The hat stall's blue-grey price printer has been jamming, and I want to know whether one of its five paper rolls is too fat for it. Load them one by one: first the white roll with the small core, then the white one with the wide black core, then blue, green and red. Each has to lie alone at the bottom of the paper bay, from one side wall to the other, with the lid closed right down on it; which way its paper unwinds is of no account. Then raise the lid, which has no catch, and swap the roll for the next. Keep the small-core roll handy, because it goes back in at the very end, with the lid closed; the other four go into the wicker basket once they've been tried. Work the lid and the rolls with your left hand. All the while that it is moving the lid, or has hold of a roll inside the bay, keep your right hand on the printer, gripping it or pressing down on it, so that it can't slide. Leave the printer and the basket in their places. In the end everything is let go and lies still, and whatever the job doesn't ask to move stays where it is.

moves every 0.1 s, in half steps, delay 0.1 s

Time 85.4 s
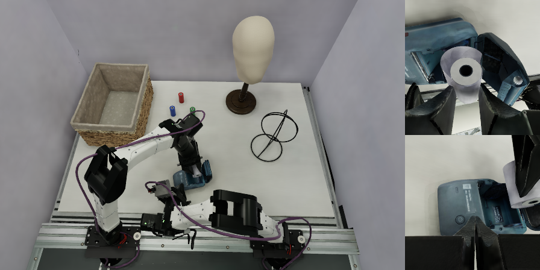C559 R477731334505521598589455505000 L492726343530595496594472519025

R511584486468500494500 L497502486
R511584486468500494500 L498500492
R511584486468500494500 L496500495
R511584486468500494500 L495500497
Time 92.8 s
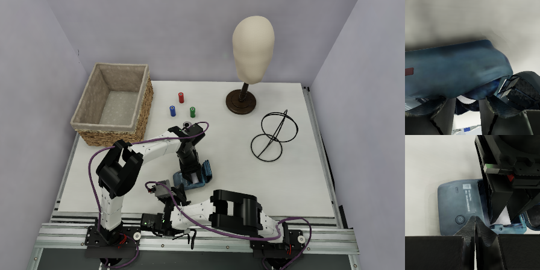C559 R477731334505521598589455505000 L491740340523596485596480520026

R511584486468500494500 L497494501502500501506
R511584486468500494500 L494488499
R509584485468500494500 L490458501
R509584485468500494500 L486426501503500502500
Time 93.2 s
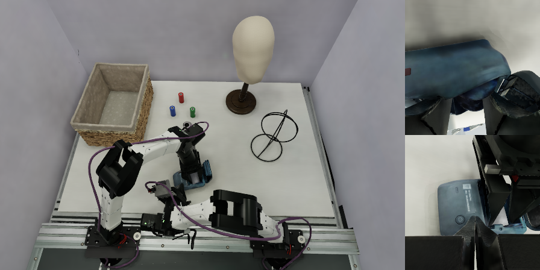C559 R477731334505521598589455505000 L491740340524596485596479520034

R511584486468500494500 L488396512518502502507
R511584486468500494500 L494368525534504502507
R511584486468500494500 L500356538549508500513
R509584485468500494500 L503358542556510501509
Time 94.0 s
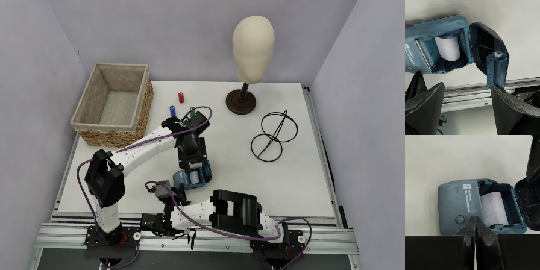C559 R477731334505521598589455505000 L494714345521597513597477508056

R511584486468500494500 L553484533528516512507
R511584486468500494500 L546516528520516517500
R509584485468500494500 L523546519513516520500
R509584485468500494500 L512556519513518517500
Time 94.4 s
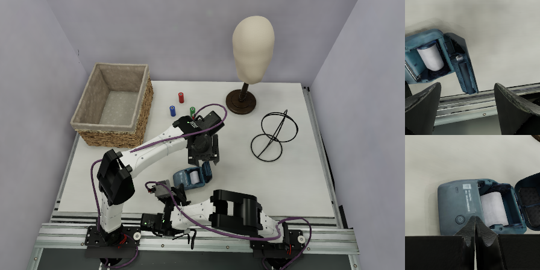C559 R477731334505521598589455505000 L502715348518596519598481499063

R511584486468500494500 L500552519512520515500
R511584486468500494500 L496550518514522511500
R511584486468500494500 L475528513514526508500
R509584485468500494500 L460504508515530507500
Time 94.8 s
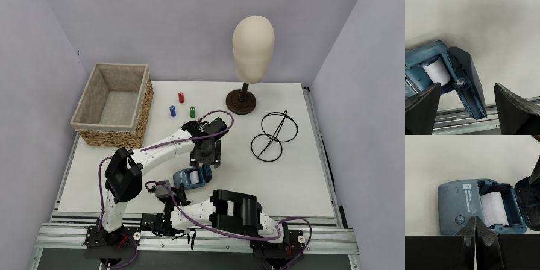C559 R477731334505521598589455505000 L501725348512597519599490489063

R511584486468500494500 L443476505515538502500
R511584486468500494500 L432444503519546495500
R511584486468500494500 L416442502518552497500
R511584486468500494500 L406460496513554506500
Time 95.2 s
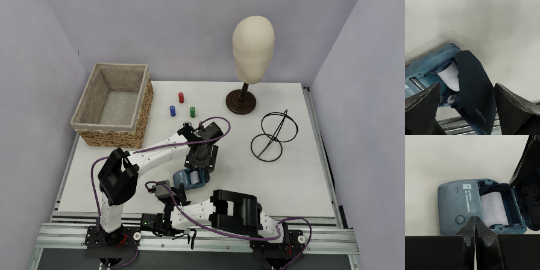C559 R477731334505521598589455505000 L495726347515597521596491474063

R511584486468500494500 L422490497508558510500
R511584486468500494500 L445508497507560511500
R509584485468500494500 L468516499506562509500
R509584485468500494500 L485512505510562504500
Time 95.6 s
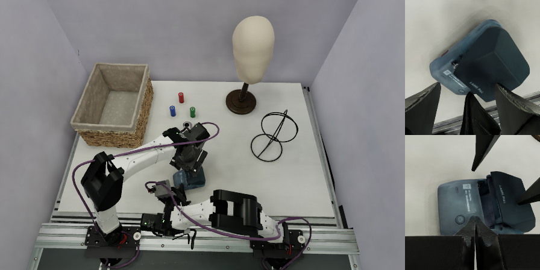C559 R477731334505521598589455505000 L482727344512598517588498452063

R511584486468500494500 L506496509508562498508
R511584486468500494500 L521486508508562495508
R511584486468500494500 L537472501506564494516
R511584486468500494500 L547466496503564495511
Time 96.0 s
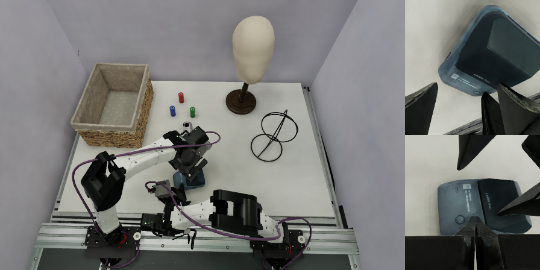C559 R477731334505521598589455505000 L479730343513598513569501428073

R511584486468500494500 L556462492502566497518
R511584486468500494500 L555464487499564497511
R509584485468500494500 L538476488498562499510
R509584485468500494500 L523484489497562501500
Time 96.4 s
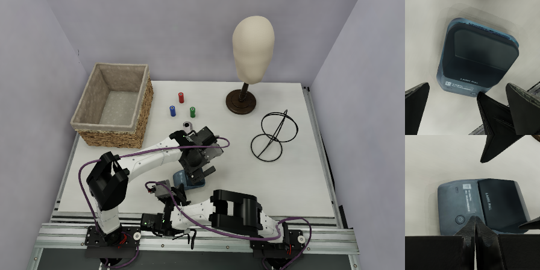C559 R477731334505521598589455505000 L487727342517598510546501411091

R511584486468500494500 L512498496500552500500
R511584486468500494500 L510504499500542500500
R511584486468500494500 L512504500501530498500
R511584486468500494500 L512510500499522497493
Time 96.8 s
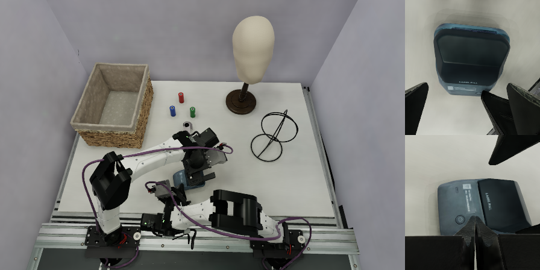C559 R477731334505521598589455505000 L487728342517598506529501404093

R511584486468500494500 L510514499499514497493
R511584486468500494500 L510516499500510496494
R509584485468500494500 L509518501499506497500
R511584486468500494500 L511518502500506496500
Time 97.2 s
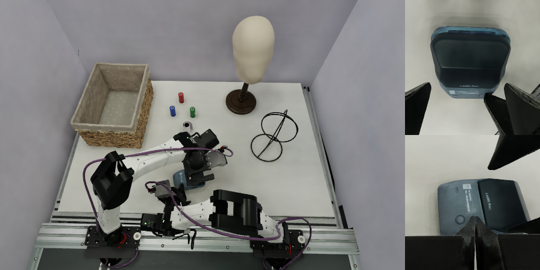C559 R477731334505521598589455505000 L486730341517599504524500403086

R511584486468500494500 L512512503500506496500
R511584486468500494500 L511508502500506496500
R511584486468500494500 L511502502500504496500
R511584486468500494500 L511500502500504496500
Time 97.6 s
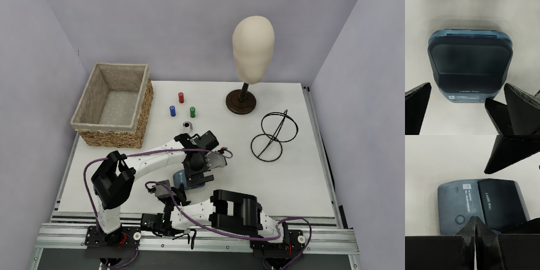C559 R477731334505521598589455505000 L487732342517598505523501403086

R511584486468500494500 L510500499
R509584485468500494500 L510500499
R509584485468500494500 L507500500
R511584486468500494500 L506500499
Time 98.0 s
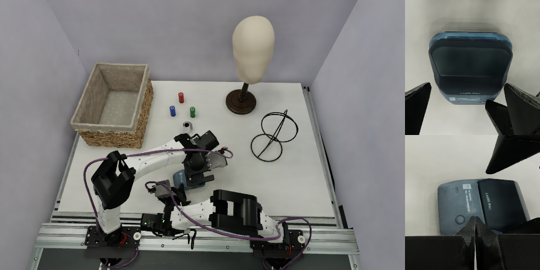C559 R477731334505521598589455505000 L487732342518598505523501403086

R511584486468500494500
R511584486468500494500
R511584486468500494500
R511584486468500494500
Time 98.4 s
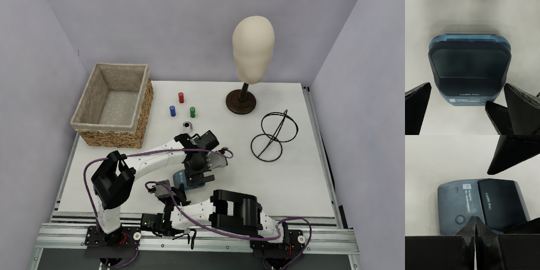C559 R477731334505521598589455505000 L488732342519598504522500402086

R511584486468500494500 L500498500500500500481
R511584486468500494500 L500498500500500500481
R509584485468500494500 L500498500500500500480
R511584486468500494500 L500498500500500500492
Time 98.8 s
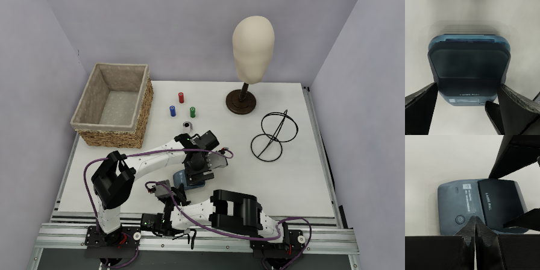C559 R477731334505521598589455505000 L488732342519598504521500402069

R511584486468500494500 L500498500500500500492
R511584486468500494500 L500498500500500500492
R509584485467500496500
R511584486468500494500 L504486500500500496490
R511584486468500494500 L509474501500500493490
R511584486468500494500 L515462502502500489490
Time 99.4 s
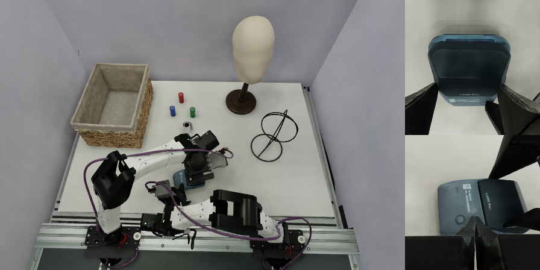C559 R477731334505521598589455505000 L488732342519598504521500402069

R509584485468500494500 L522452502502500485490
R509584485468500494500 L530446505504500482504
R509584485467500496500 L539440510506498478500
R511584486467500496500 L548436513506498475500
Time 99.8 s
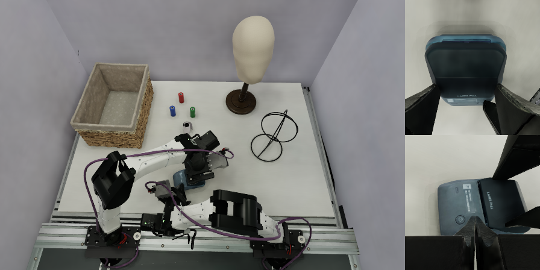C559 R477731334505521598589455505000 L488731341519598503521499402063

R511584486468500494500 L553436516507498474500
R509584485468500494500 L554440515508498472500
R511584483468500494500 L545450514508498476500
R511584486468500494500 L547456515509498477500
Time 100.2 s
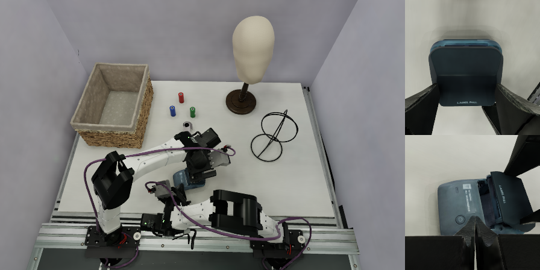C559 R477731334505521598589455505000 L491729342523597503521498402063

R511584486467500496500 L553456516509498475500
R511584486467500496500 L558456517510498473500
R511584486468500494500 L562456517510498473500
R509584485468500494500 L564456518510498473500
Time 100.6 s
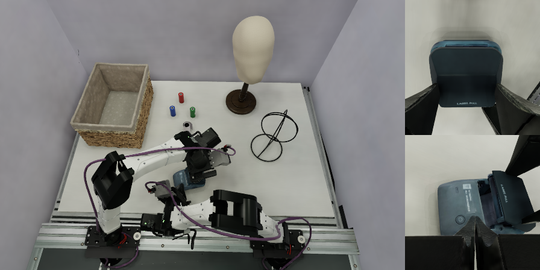C559 R477731334505521598589455505000 L491728342523597503521498402063

R511584486467500496500 L561458519510500473500
R511584486467500496500 L555462518509500475500
R511584486468500494500 L545468514508500479500
R511584483468500494500 L543468515508500479500
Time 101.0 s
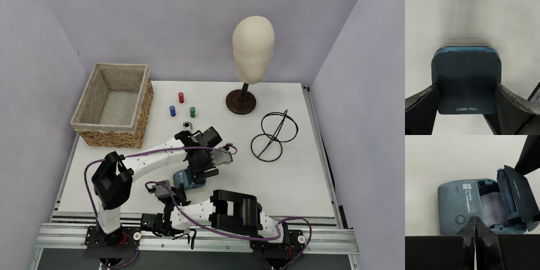C559 R477731334505521598589455505000 L494727342526596504521499402063

R511584483467500496500 L543468515508500479500
R511584486468500494500 L543468515507500481500
R511584486467500496500 L543468515507500481500
R511584486467500496500 L537472513508500484500
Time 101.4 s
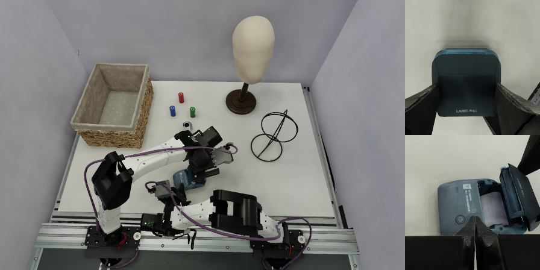C559 R477731334505521598589455505000 L497725343531595505521499402063

R511584486467500496500 L516484508505498491500
R509584485468500494500 L494494506
R511584483468500494500 L486496503
R509584485467500496500 L485496502
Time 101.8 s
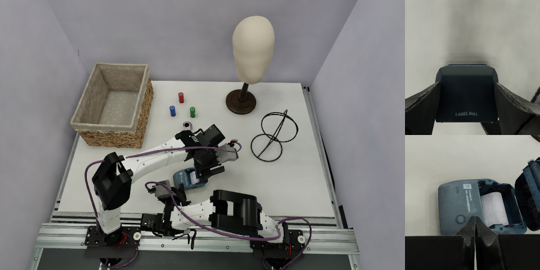C559 R477731334505521598589455505000 L501724344537593507520499402063

R511584486467500496500 L486498501
R511584486467500496500 L486498501
R509584485468500494500 L487498499
R511584483468500494500 L488498500
R511584486467500496500 L488498500
R511584486467500496500 L488498500
R511584486468500494500 L489498498
R509584485468500494500 L489498498
R511584486467500496500 L489498498
R511584486467500496500 L491498499
R511584486467500496500 L494500499
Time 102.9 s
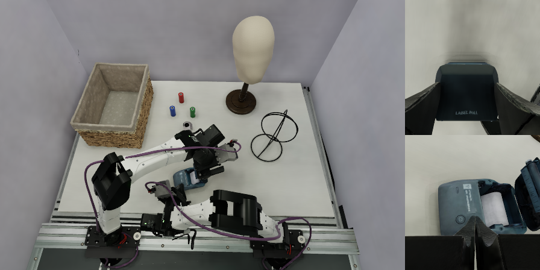C559 R477731334505521598589455505000 L500723344535593508521500402062

R511584483467500496500 L500504500
R509584485468500494500 L503510499
R509584485468500494500 L503512499
R511584486468500494500 L503512499
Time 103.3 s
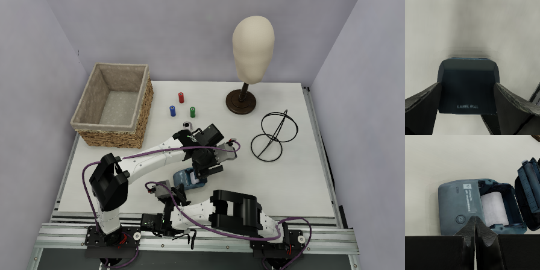C559 R477731334505521598589455505000 L499721344535593509522501402062

R511584486467500496500 L503512499497502501514
R511584486467500496500 L504512498497502501513
R511584486467500496500 L504510498497502501525
R509584485468500494500 L503510499497502501515
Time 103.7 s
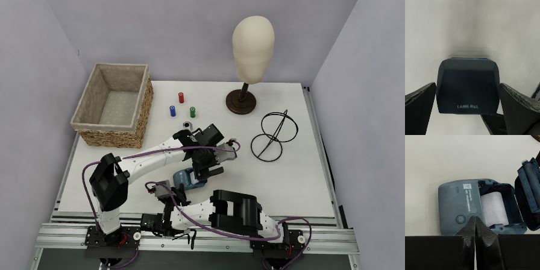C559 R477731334505521598589455505000 L499721344535593509522501402076

R509584485468500494500 L489470495492490502510
R511584483468500494500 L475432494487480506500
R511584486467500496500 L464426494484464507493
R511584486467500496500 L458440493483454508493
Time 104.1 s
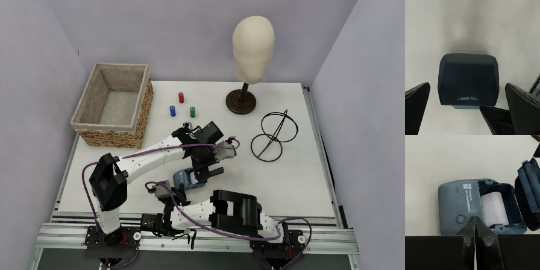C559 R477731334505521598589455505000 L498714345535593510527500404087

R511584486468500494500 L447480484480446513487
R509584485468500494500 L440494479481442516491
R511584486468500494500 L446492488484438514486
R511584486468500494500 L447490491487436513491
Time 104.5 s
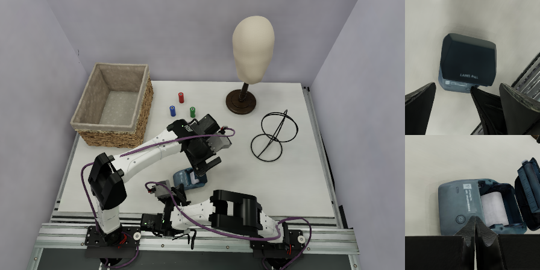C559 R477731334505521598589455505000 L493713344528596508549493413072

R511584486467500496500 L448492494488434512486
R511584486467500496500 L447492491491434511491
R511584486468500494500 L449496492491434511488
R509584485468500494500 L450498490494436510493
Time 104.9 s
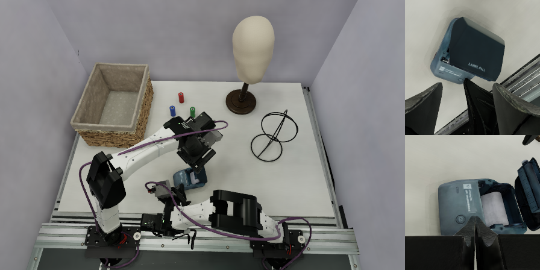C559 R477731334505521598589455505000 L488714344522597509572490431057

R511584483467500496500 L454500495495434509489
R511584486467500496500 L455504496496434510493
R511584486468500494500 L459506498497434508490
R511584486468500494500 L462506500500434507494
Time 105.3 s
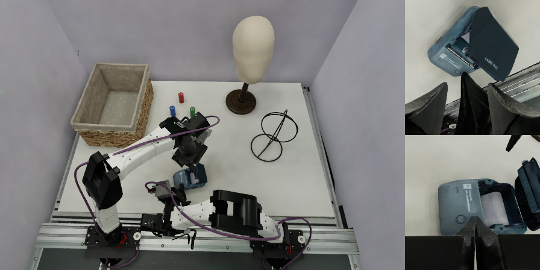C559 R477731334505521598589455505000 L483716344516598510588491454045

R511584483467500496500 L465512500501434506491
R511584486467500496500 L472514504504434505494
R511584486468500494500 L479524504505434503493
R511584486468500494500 L485534505508432503500
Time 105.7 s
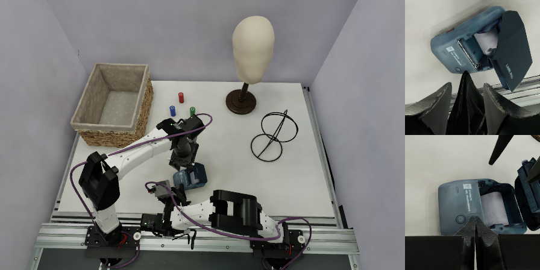C559 R477731334505521598589455505000 L480719343510599511597493477037

R509584485468500494500 L502534504512436503500
R511584486467500496500 L519528507518440502500
R511584486467500496500 L549512512527448502500
R511584486468500494500 L571506511531456507500
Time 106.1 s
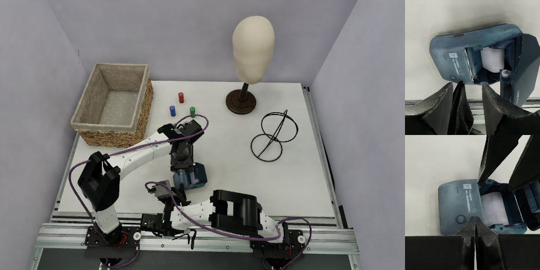C559 R477731334505521598589455505000 L481725344505598517600494507034

R511584483468500494500 L577504512524468510500
R509584485468500494500 L576500521519474512500
R511584486467500496500 L548498521513480510500
R511584486467500496500 L512496515510484511500
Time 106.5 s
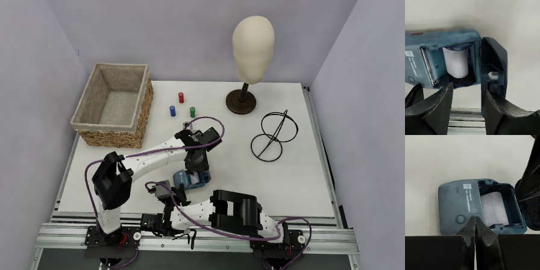C559 R477731334505521598589455505000 L495725344503597525599493515034

R511584486468500494500 L488496504507488511500
R509584485468500494500 L472504497505492510500
R511584486468500494500 L463508491505494508500
R511584486467500496500 L457512490506496506500
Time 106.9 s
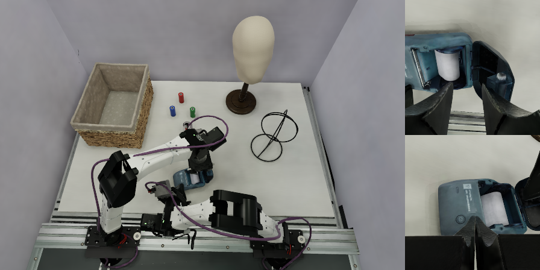C559 R477731334505521598589455505000 L495727344500597526598495519034

R511584486467500496500 L457506490508496503500
R511584486468500494500 L469490500511496497500
R509584485468500494500 L483488508513496494500
R511584483467500496500 L488496512513496494500
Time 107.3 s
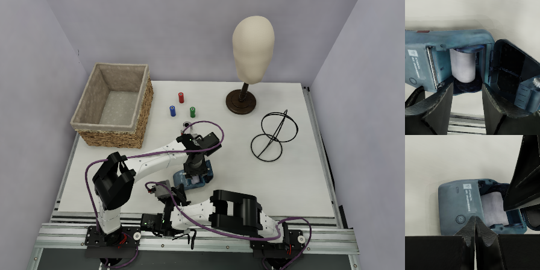C559 R477731334505521598589455505000 L491729342499597525598496520034

R511584486467500496500 L490506508513496494500
R511584486468500494500 L490508508513496494500
R511584486468500494500 L492502509514496492500
R511584483468500494500 L497492512513496494500
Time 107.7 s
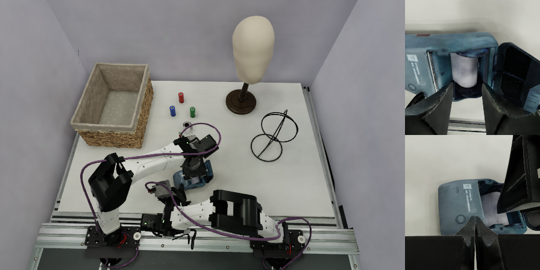C559 R477731334505521598589455505000 L490733341502596527598493520034

R511584486467500496500 L497486512512496496500
R511584486467500496500 L495486511511496497500
R511584486468500494500 L492486509509496501500
R509584485468500494500 L489488507509496501500
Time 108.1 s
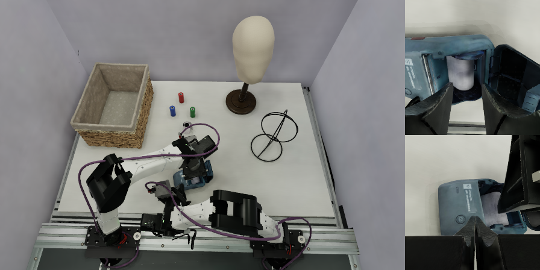C559 R477731334505521598589455505000 L491733342504596529598490519034

R509584485468500494500 L487488506508496503500
R511584486468500494500 L488488504506496501500
R511584486467500496500 L492492505506498501500
R511584486468500494500 L493498503
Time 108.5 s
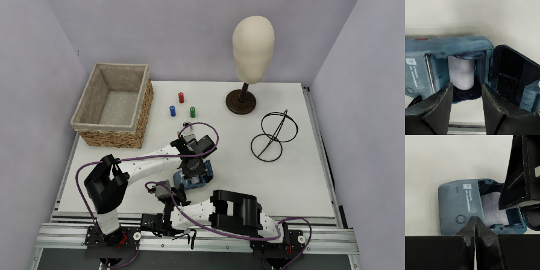C559 R477731334505521598589455505000 L491731343505595532597488520034

R511584486467500496500 L494504499
R511584486467500496500 L498504499
R511584486467500496500
R511584483468500494500
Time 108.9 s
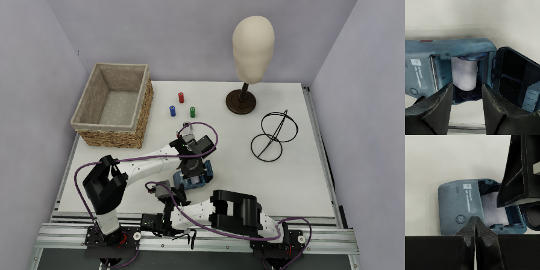C559 R477731334505521598589455505000 L490731343503594533597490520034

R511584483468500494500
R509584485468500494500 L499514497495500504500
R511584486467500496500 L498526496494500506500
R511584486467500496500 L498528496493500507500
R511584486468500494500 L496536495492500509500
R511584486468500494500 L496542495491500511500
R511584486468500494500 L496542495491500511500
R511584486468500494500 L498536496492500509500
R511584486467500496500 L500534496494500506500
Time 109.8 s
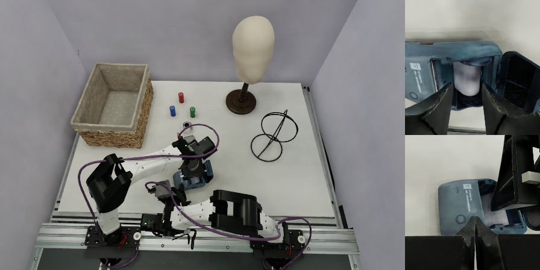C559 R477731334505521598589455505000 L489734343500595531598493521034

R511584486467500496500 L504532498495500504500
R511584486468500494500 L506534499
R509584485468500494500 L504536498495500504500
R511584483468500494500 L503534495495500504500
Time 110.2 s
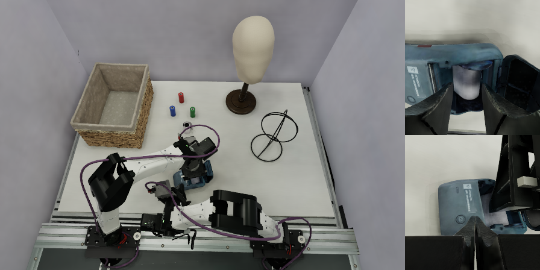C559 R477731334505521598589455505000 L490736343500595531598493521034

R511584486467500496500 L501528494495500504500
R511584486467500496500 L501526494495500504500
R511584486468500494500 L500524496495500504500
R511584483468500494500 L499524494495500504500
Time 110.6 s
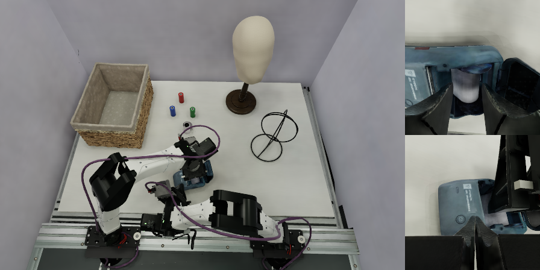C559 R477731334505521598589455505000 L490737343500595530597494521034

R509584485467500496500 L499522494
R511584486467500496500 L500512496
R511584486468500494500 L500506496
R511584486468500494500 L498504496
